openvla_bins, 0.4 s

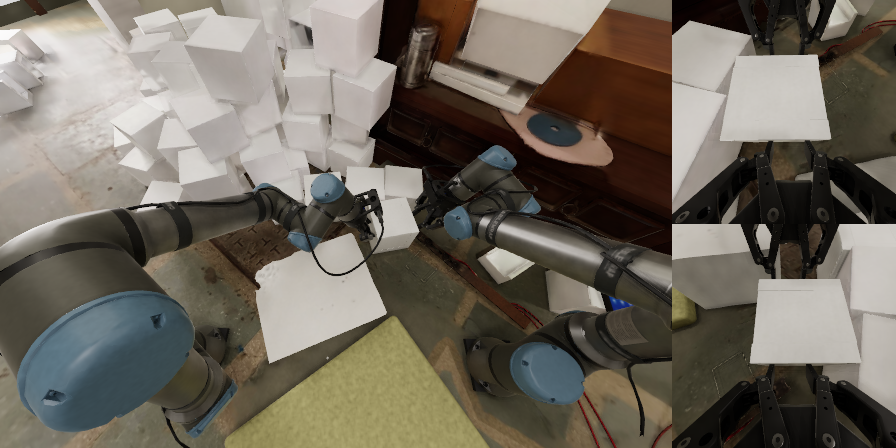R 281 -11 805, -45 49 74, -18 -87 47, 51. L 117 17 794, 48 34 81, 17 87 -47, 51. Camera 829, -2 -47 -88

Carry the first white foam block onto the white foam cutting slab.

127 128 126 128 128 128 147 129 128 127 128 128 128 148
